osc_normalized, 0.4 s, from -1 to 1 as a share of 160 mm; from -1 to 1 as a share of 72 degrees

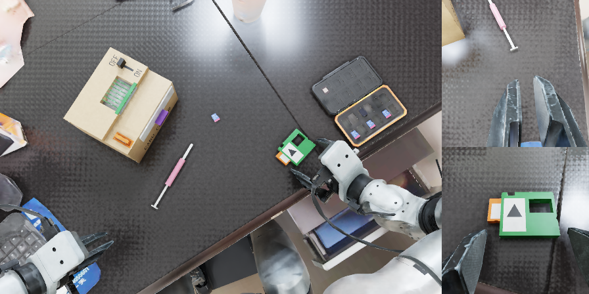R 205 -235 16, 73 36 -58, 44 -90 0, 69. L 189 142 90, 19 -74 -65, -97 -26 1, 10. Camera 142 -47 720, 19 -6 -98, -35 -94 -1

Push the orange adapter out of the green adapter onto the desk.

[-0.002, 0.000, -0.038, 0.001, 0.000, 0.000, -0.70, 0.000, 0.000, 0.000, 0.000, 0.000, 0.000, 0.77]
